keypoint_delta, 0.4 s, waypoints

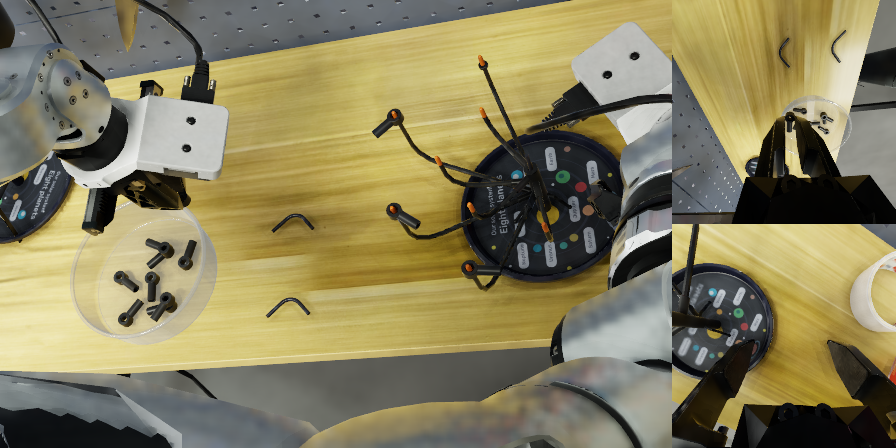R 4 681 351, -17 87 46, 89 -7 45, 82. L -349 615 354, 4 100 5, -12 6 -99, 10. Camera 697, -30 85 43, 94 33 0

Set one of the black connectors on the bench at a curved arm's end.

R500501499502502497502502496 L530510507495500502506502478
